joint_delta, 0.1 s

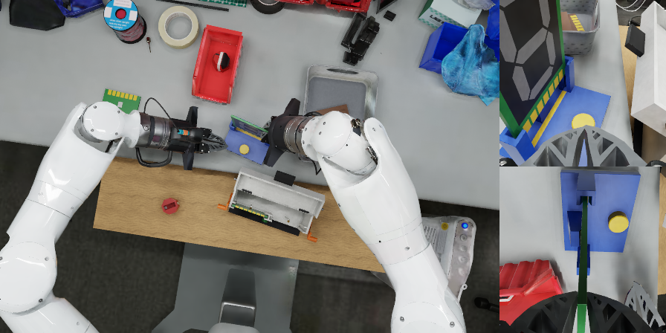R joints 26 -69 -26 -61 -110 -40 -59, 553 12 165, 13 48 -87, -96 27 0, 4. L joints -19 -46 42 -66 -82 -6 -66, 514 103 92, 7 -81 -58, -100 -9 0, 0. Camera 419 25 1004, 6 1 -100, 15 -99 0

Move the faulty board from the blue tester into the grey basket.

R513494500513498496482496 L500500499504499499496500
